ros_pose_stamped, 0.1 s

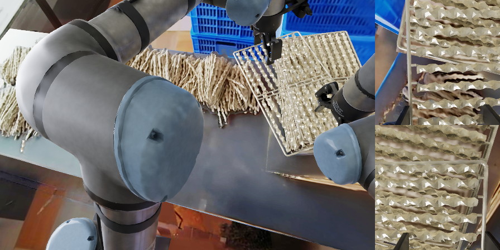R 409 -228 164, 8 2 -100, -87 -49 -8, 88. L 629 -49 167, 0 -10 -100, -87 -49 5, 88. Camera 73 0 757, 41 20 -89, 22 -97 -11
right_pose: {position: {x: 0.4089, y: -0.2277, z: 0.1641}, orientation: {x: -0.862, y: 0.505, z: -0.032, w: 0.029}}
right_gripper: {position: 0.0876}
left_pose: {position: {x: 0.6289, y: -0.0488, z: 0.1665}, orientation: {x: 0.862, y: -0.504, z: 0.024, w: 0.043}}
left_gripper: {position: 0.0876}

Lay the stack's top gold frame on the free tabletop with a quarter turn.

right_pose: {position: {x: 0.4068, y: -0.2143, z: 0.1662}, orientation: {x: -0.872, y: 0.487, z: -0.031, w: 0.036}}
right_gripper: {position: 0.0870}
left_pose: {position: {x: 0.6122, y: -0.0331, z: 0.1685}, orientation: {x: 0.871, y: -0.489, z: 0.023, w: 0.049}}
